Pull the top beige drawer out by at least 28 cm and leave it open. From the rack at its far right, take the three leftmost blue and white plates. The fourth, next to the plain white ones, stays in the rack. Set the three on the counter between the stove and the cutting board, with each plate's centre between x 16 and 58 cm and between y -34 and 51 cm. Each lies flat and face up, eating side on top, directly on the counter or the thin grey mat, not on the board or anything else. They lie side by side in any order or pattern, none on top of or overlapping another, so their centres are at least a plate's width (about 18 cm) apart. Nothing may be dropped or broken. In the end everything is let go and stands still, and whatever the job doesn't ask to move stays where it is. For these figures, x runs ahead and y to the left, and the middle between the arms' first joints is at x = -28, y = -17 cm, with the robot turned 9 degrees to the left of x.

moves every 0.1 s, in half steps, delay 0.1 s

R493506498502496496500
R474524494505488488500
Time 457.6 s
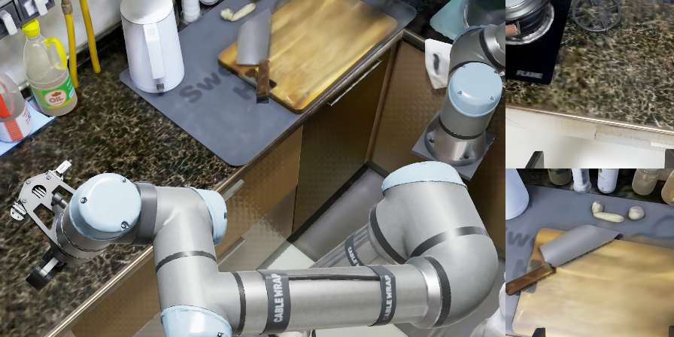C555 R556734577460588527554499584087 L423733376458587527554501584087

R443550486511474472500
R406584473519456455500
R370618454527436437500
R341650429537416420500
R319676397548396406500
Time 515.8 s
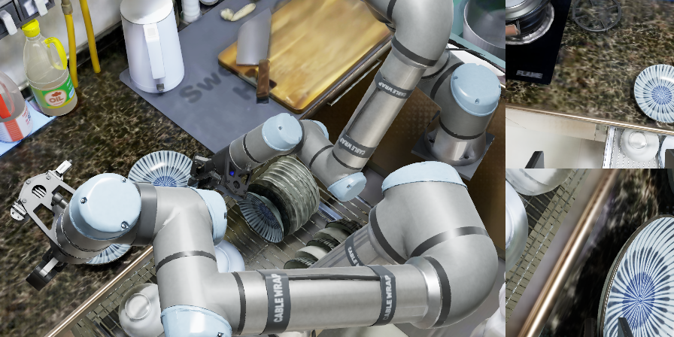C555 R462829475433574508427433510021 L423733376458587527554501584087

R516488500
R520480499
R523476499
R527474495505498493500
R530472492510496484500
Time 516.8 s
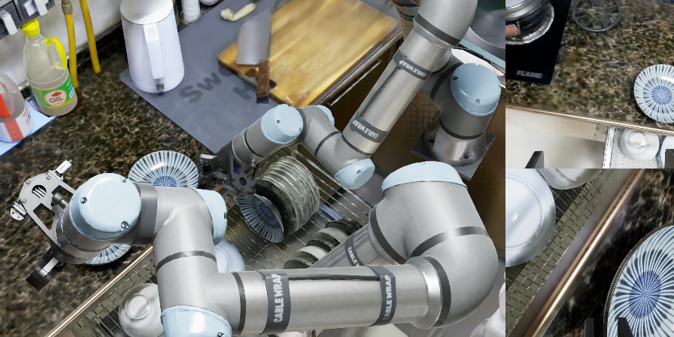C555 R469822473445582512417444500021 L423733376458587527554501584087

R537470481529480445500
R537470481529480445500
R537470481531478444500
R537470481531478444500
R538468483531478444500
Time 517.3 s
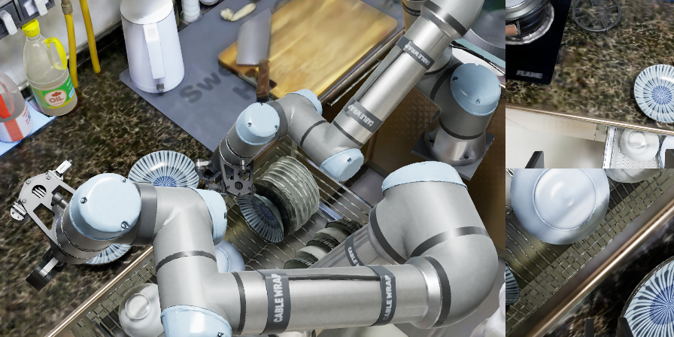C555 R475818470468592521406471484021 L423733376458587527554501584087

R529478488523484456500
R520486493516490470500
R513494497508494482500
R506500498505498490500
hold
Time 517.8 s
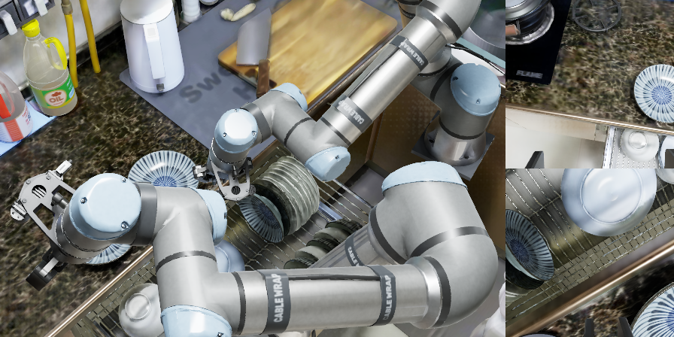C555 R479814468485594530404492474021 L423733376458587527554501584087

hold
hold
hold
hold
R508530503506496492500
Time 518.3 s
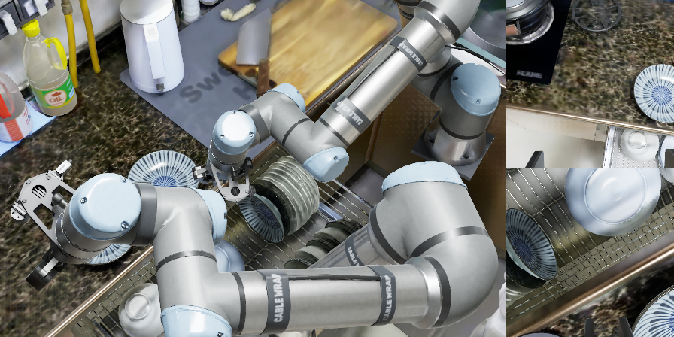C555 R479814468486594531404494474021 L423733376458587527554501584087

R533596511521486469500
R570680526539472438500
R614752547555462408500
R602716544547466420500
R626726560552464407500
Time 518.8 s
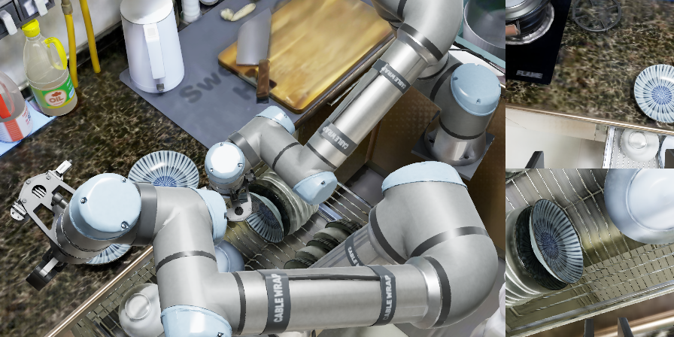C555 R486833470503590543408519466021 L423733376458587527554501584087

R633706568549468407500
R619672564543472418500
R590620549531480438500
R557572533520488462500
R531536518510494478500
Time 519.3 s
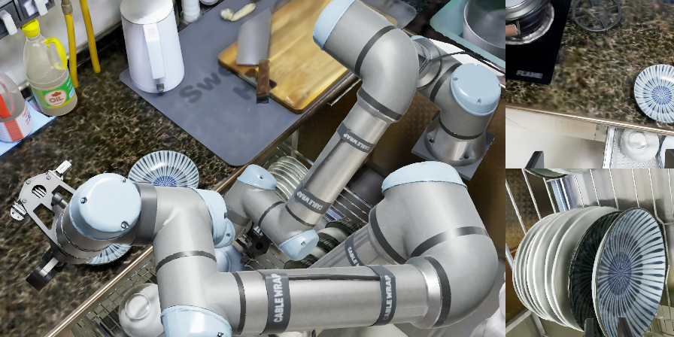C555 R503862479530570565432563463021 L423733376458587527554501584087

R515516508505498490500
R505506503
R503502500
R500502500
R505506506498502501500
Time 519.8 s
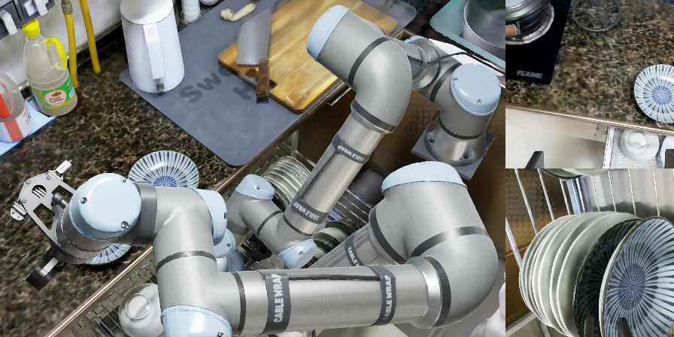C555 R506865481533566568436569464021 L423733376458587527554501584087

R510510515495506504500
R513516521495506504500
R514520525495506504500
R511520525
R511522525
R511522525498502501493
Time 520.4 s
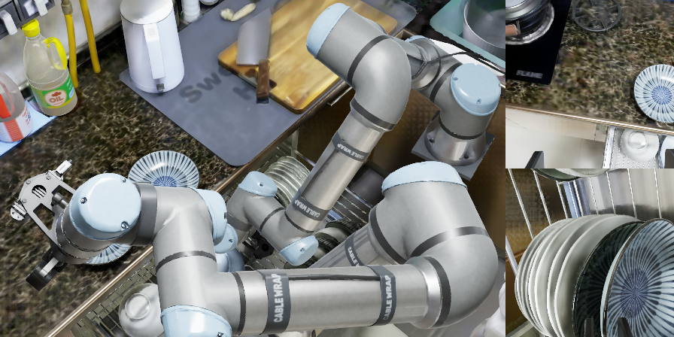C555 R508868483534567566435567465021 L423733376458587527554501584087

R508524525500500500493
R510524523500500500493
R510524523
R508520522
R507516518
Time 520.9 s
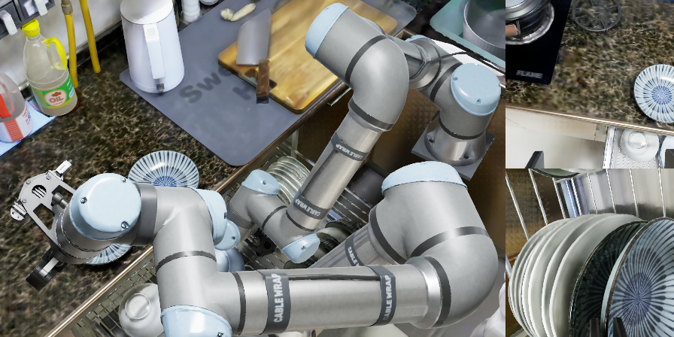C555 R509871486534567566434567465013 L423733376458587527554501584087

R505512515
R504508510
R501504507500500500494
R500502506500500500494
R501502504500500500486
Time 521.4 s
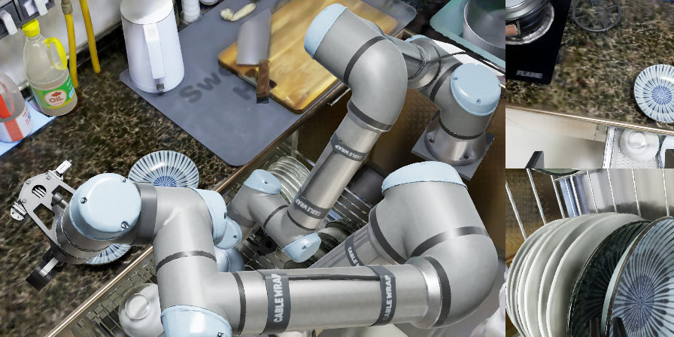C555 R510873488534567566435567465013 L423733376458587527554501584087

R501502504500500500486
R500500503500500500490
R500500503500500500492
R496490498503500497494
R491480492508500493494
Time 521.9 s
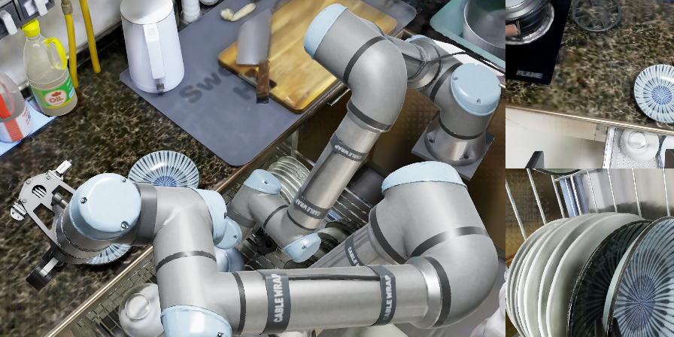C555 R510873488534567566435567465006 L423733376458587527554501584087

R487472488512500490494
R483466483515500487494
R483462480514500488494
R483460478511500491494
R488460476506500495494
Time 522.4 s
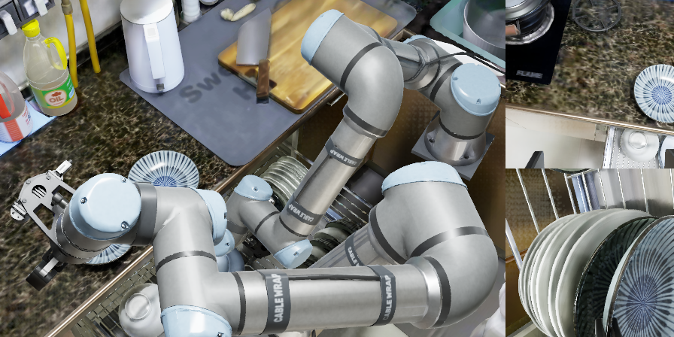C555 R508869486538562569438572469006 L423733376458587527554501584087

R492460475
R498460476
R503458476
R507456475495500504494
R512458477494500505494
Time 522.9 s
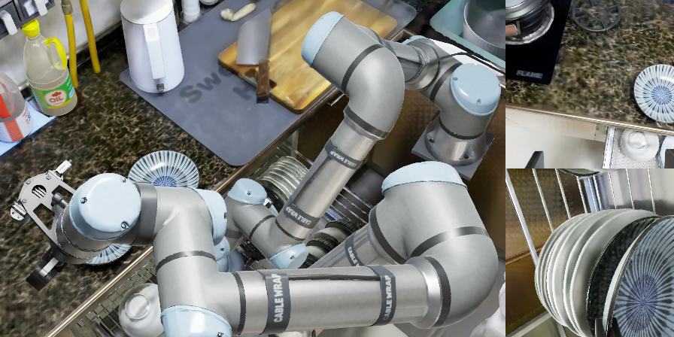C555 R508864483539559571440574471006 L423733376458587527554501584087

R516458478492500507494
R519460479491500508494
R519460479492500507494
R521460479492500507494
R521460479494500505494
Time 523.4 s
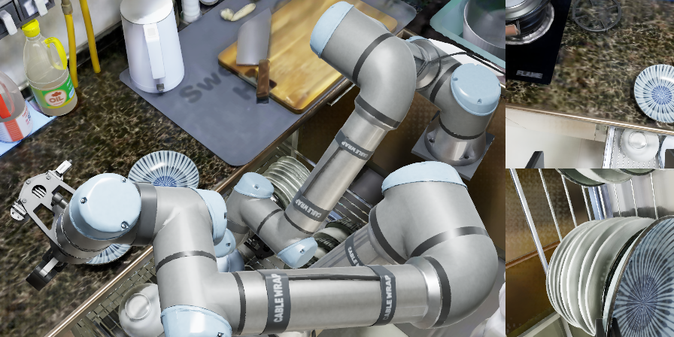C555 R510858480538562568438572469006 L423733376458587527554501584087

R521460479494500505494
R521460479494500505494
R521460479494500505494
R521460482494500508494
R521460482492500509494
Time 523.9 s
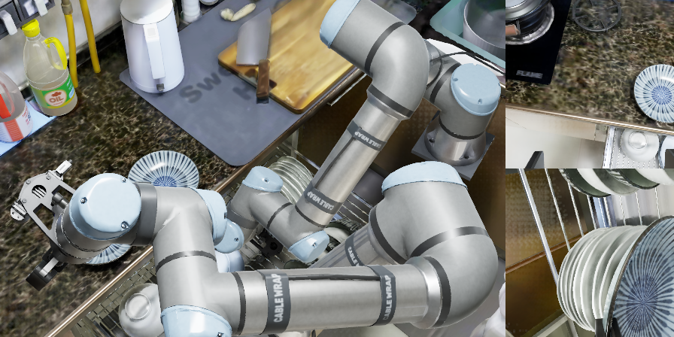C555 R513852476536565567436569467006 L423733376458587527554501584087

R521460482489500512494
R521460482486500512494
R520458483483500514494
R518458484480500517494
R516456488479500521494
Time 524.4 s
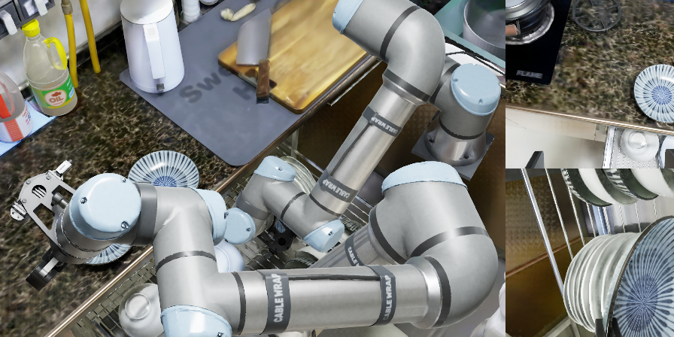C555 R517847474532571563432564463006 L423733376458587527554501584087

R516456491476502524494
R516456494472502529494
R516456497469504532494
R516456497465504536494
R516456497462504538494
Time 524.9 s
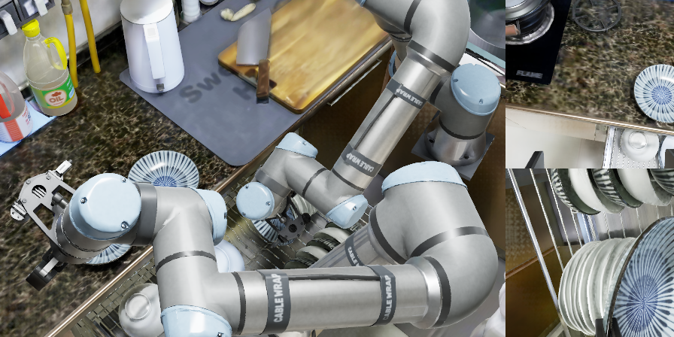C555 R519841473523582553425549457006 L423733376458587527554501584087

R513456494460506542494
R512454492459508544494
R508456491458512547494
R505458488458516549494
R504460486458520549494
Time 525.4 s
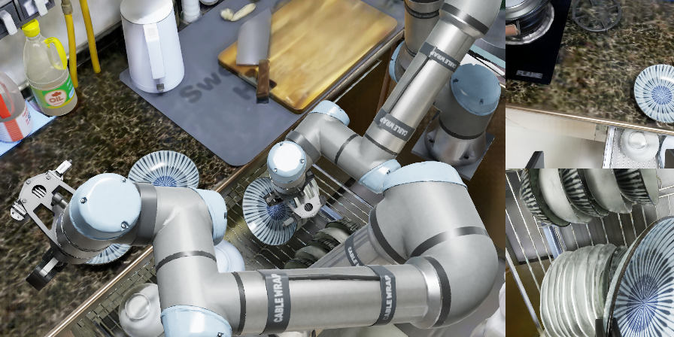C555 R521835472506594534415523452006 L423733376458587527554501584087

R503460485458522549494
R501462486461524550494
R500462487461526550494
R498462489464526550494
R495462488465528551494
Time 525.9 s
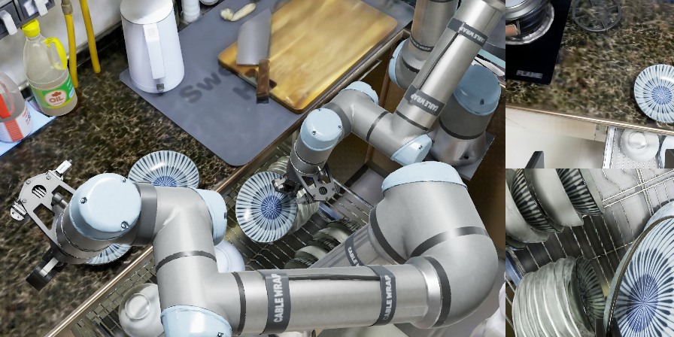C555 R521829469484598515408491461006 L423733376458587527554501584087

R492462491468530552494
R489462491469532550494
R485462492472534550494
R482462492475536551494
R479464491478538551494
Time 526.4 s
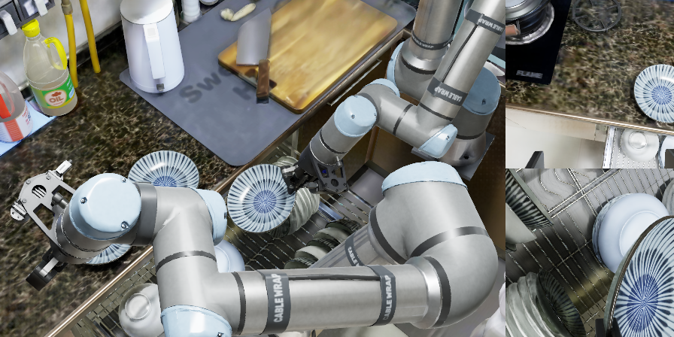C555 R520824468460592504410462479006 L423733376458587527554501584087

R477464491481540551494
R475464493482542550494
R472466492482542550494
R478474496487532537494
R485482497491522526494
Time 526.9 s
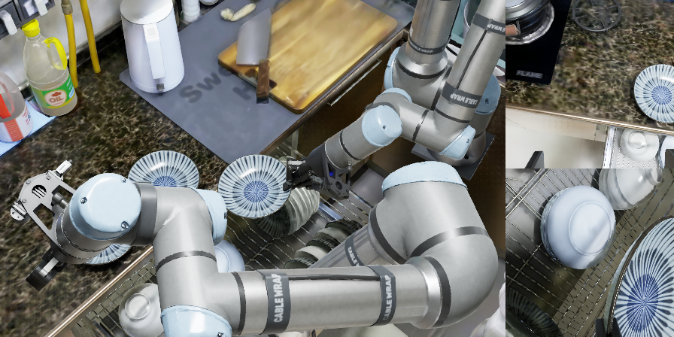C555 R517820466439579507421439502006 L423733376458587527554501584087

R492488499495512515494
R496492501497506508494
R498496501
hold
hold
